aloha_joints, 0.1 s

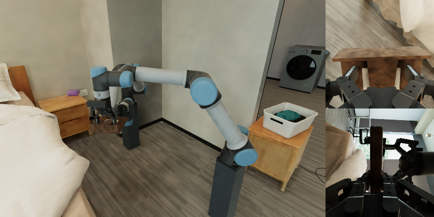R joints -134 -38 82 -227 -96 -90, 521 88 809, 77 64 7, -5 -4 100, 17. L joints -227 -55 50 -85 -90 -87, 599 154 835, 0 0 -100, 64 -77 0, 85. Camera 977 1015 1338, -61 -67 -42, -74 67 0
[-3.961, -0.953, 0.866, -1.481, -1.572, -1.519, 1.00, -2.346, -0.665, 1.429, -3.967, -1.670, -1.576, 0.19]

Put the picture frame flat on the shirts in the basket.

[-3.962, -0.955, 0.869, -1.482, -1.572, -1.511, 0.53, -2.346, -0.665, 1.429, -3.967, -1.670, -1.576, 0.00]
